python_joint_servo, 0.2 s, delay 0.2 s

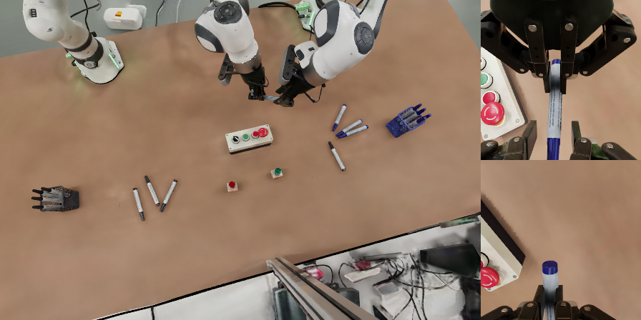R joints 87 33 -32 -102 31 146 157, 389 98 156, 15 28 -95, -88 47 0, 15. L joints -33 8 -2 -127 -33 132 107, 417 152 173, -20 -39 -90, -89 45 1, 40. Camera 827 -93 951, -26 7 -96, 24 97 0
right.servo_j([1.517, 0.567, -0.566, -1.785, 0.536, 2.554, 2.745])
right.gripper.move(0.015)
left.servo_j([-0.573, 0.142, -0.029, -2.214, -0.576, 2.308, 1.867])
left.gripper.move(0.040)

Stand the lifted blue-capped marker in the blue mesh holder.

right.gripper.move(0.000)
left.servo_j([-0.579, 0.163, -0.037, -2.215, -0.589, 2.333, 1.874])
